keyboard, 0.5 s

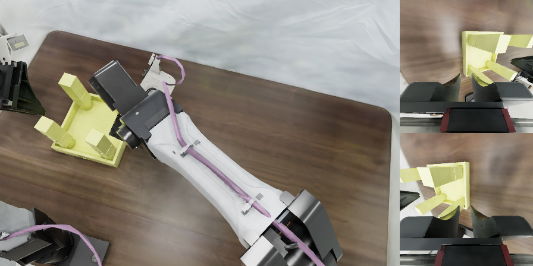R -159 585 233, -30 86 42, 86 43 -26, 28. L -372 585 292, 49 85 21, 87 -44 -24, 28. Camera 683, 0 93 37, 100 0 0

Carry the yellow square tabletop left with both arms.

R> r1 L> a1 x1
